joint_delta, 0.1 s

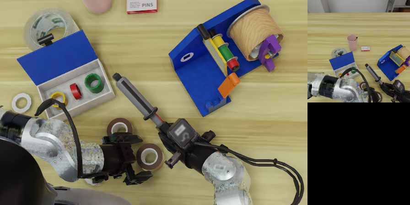R joints 21 -32 8 -22 12 15 40, 202 -98 57, 55 68 -48, -75 66 6, 20. L joints -58 29 -85 -28 88 -43 -48, 152 -57 56, 20 -49 -85, -92 -40 1, 63. Camera 1 -204 877, 30 15 -94, 6 -99 -14

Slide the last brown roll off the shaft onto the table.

R500500500500500500500480 L498499501503494498493501
